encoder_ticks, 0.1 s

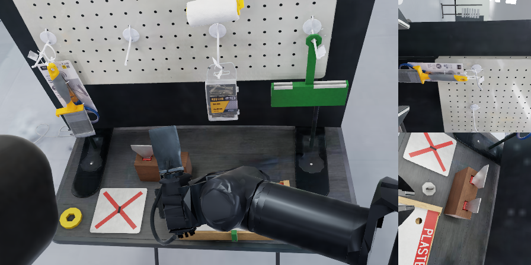R joints -45 -37 78 -107 -95 23 -56, 438 -34 164, 57 22 -79, 29 -95 -6, 12. L joints 26 46 3 -97 45 -23 -26, 446 351 290, 87 -48 7, -48 -88 0, 91. Camera 9 -202 883, 63 14 -76, 8 -99 -12
1535,1627,2932,827,967,2314,1412,12,2339,2569,2083,947,2564,1788,1753,91

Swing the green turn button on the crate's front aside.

1547,1607,2934,831,933,2325,1397,12,2339,2569,2083,947,2564,1788,1753,91
